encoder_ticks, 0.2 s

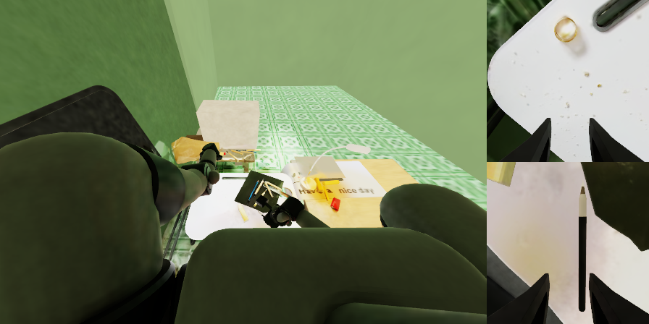R joints 15 36 -37 -128 0 75 -8, 319 -71 51, 17 18 -97, 70 -72 -1, 33. L joints -30 -7 15 -41 -76 44 -64, 576 260 78, 0 0 -100, -60 -80 0, 31. Torso joints 257. Base. Camera 64 58 730, 69 0 -72, 0 -100 0
2222,2456,1627,594,2046,2902,1956,33,1707,1968,2216,1577,1189,2544,1324,31,257,0,0,2048

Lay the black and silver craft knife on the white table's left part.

2217,2459,1621,601,2066,2897,1968,32,1707,1966,2220,1575,1185,2544,1322,31,252,0,0,2048
